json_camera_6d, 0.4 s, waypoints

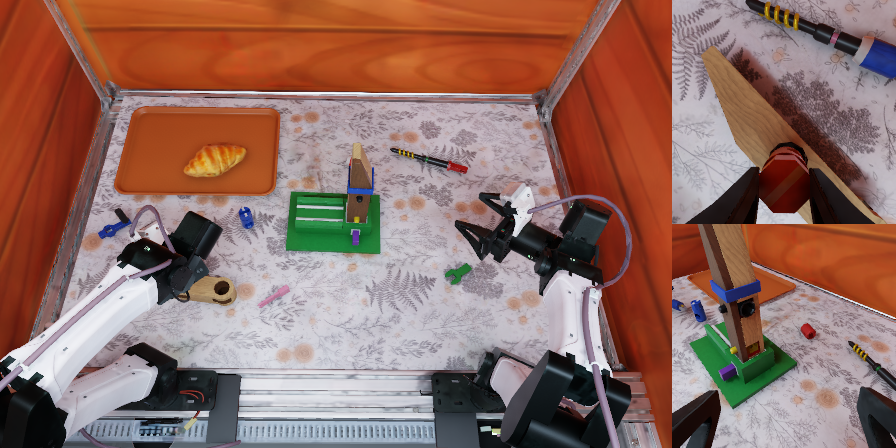R 252 -23 867, -72 -46 51, 67 -64 37, 77. L -313 94 906, -34 7 94, 78 -54 33, 25. Camera 957, 3 -48 -88
{"right": {"position": [0.252, -0.023, 0.867], "rotation": [-0.154, -0.612, -0.776, 0.672, -0.641, 0.372], "gripper": 0.077}, "left": {"position": [-0.313, 0.094, 0.906], "rotation": [-0.525, -0.841, -0.128, 0.779, -0.536, 0.325], "gripper": 0.025}}

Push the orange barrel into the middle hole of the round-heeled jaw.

{"right": {"position": [0.252, -0.023, 0.868], "rotation": [-0.156, -0.609, -0.778, 0.669, -0.644, 0.370], "gripper": 0.078}, "left": {"position": [-0.313, 0.097, 0.914], "rotation": [-0.520, -0.845, -0.128, 0.783, -0.531, 0.325], "gripper": 0.000}}
